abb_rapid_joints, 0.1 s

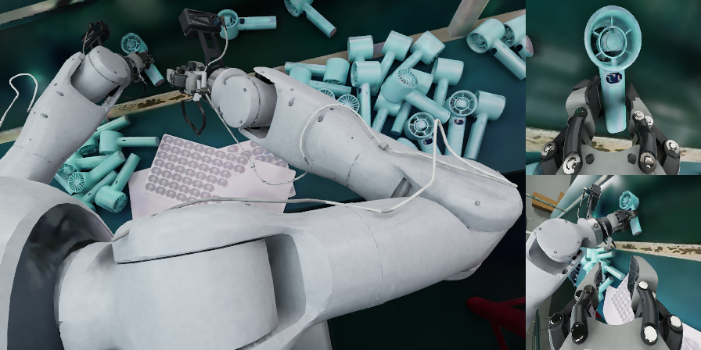R joints -74 -29 47 -116 9 8 10, 405 -114 194, 61 67 -42, 22 -65 -73, 37. L joints 50 -100 -59 -46 48 40 -25, 567 38 31, 59 -2 -81, 32 -91 26, 31. Camera 12 -343 800, 24 14 -96, -15 -97 -18
T_ROB_R: MoveAbsJ [-73.6,-29.5,47.5,-115.5,8.9,7.7,10.2], vmax, fine, tool0;
T_ROB_R: g_MoveTo 36.6;
T_ROB_L: MoveAbsJ [49.6,-100.1,-58.9,-46.4,47.7,39.9,-24.8], vmax, fine, tool0;
T_ROB_L: g_MoveTo 30.8;

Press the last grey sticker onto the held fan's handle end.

T_ROB_R: g_MoveTo 37.4;
T_ROB_L: MoveAbsJ [49.4,-100.3,-59.1,-45.7,47.5,39.6,-24.6], vmax, fine, tool0;
T_ROB_L: g_MoveTo 9.3;
